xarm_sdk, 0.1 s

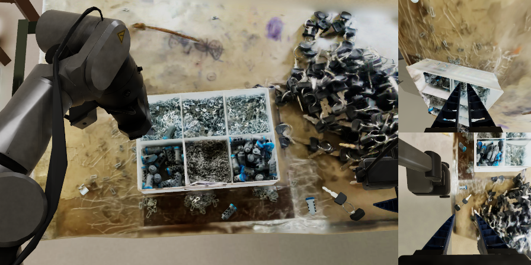R 310 -300 125, -1 26 -97, 100 3 0, 49. L 468 92 45, -19 -19 -96, 96 15 -22, 13. Camera 203 11 830, 30 -2 -95, -6 -100 0
right.set_servo_cartesian([309.6, -300.5, 125.3, -179.9, -15.0, 91.6])
right.set_gripper_position(415)
left.set_servo_cartesian([467.8, 92.2, 45.5, -167.1, 8.8, 100.8])
left.set_gripper_position(109)

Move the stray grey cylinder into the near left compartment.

right.set_servo_cartesian([309.6, -300.4, 125.2, -180.0, -15.1, 91.7])
right.set_gripper_position(422)
left.set_servo_cartesian([461.2, 86.3, 76.0, -172.5, 8.7, 104.9])
left.set_gripper_position(0)
